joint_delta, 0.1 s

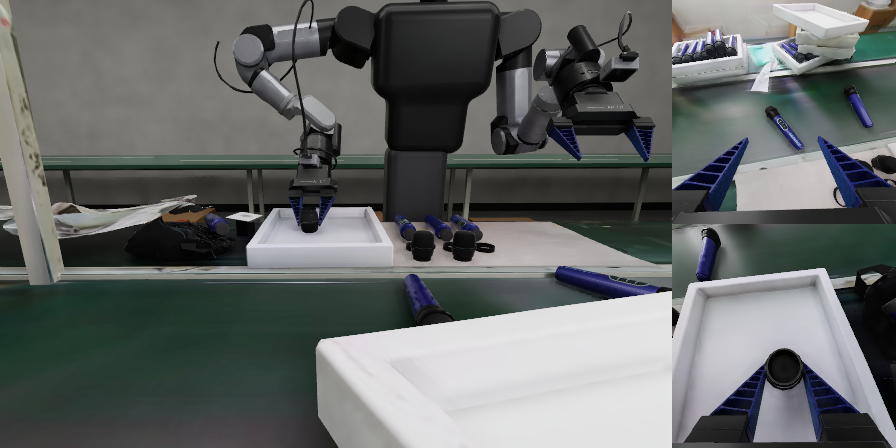R joints -22 -82 89 -132 34 61 30, 242 -320 48, 70 -3 -72, -7 -100 -2, 50. L joints -8 8 8 -137 14 84 91, 438 228 219, 79 -10 -60, -12 -99 1, 103. Camera 1073 -229 262, -97 -3 -26, -3 100 0

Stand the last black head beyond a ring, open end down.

R433427481457336405472457 L500500500500500500500501
